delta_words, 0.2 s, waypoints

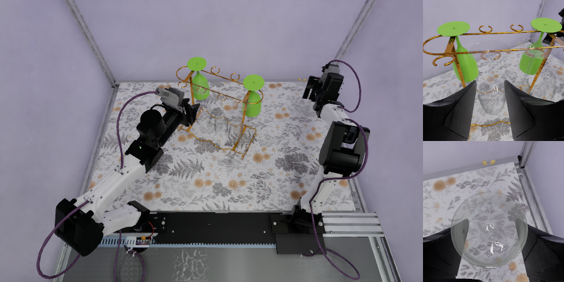R 465 786 715, 21 41 89, 97 -1 -23, 69. L -72 612 510, 52 -7 85, 85 -2 -53, 40. Camera 940, -1 86 50, 100 1 0

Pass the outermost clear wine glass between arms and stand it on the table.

R right 6 down 1 away 2 tipaway 2 cw 2 close 12 L down 22 away 2 tipnear 2 tipleft 3 close 1
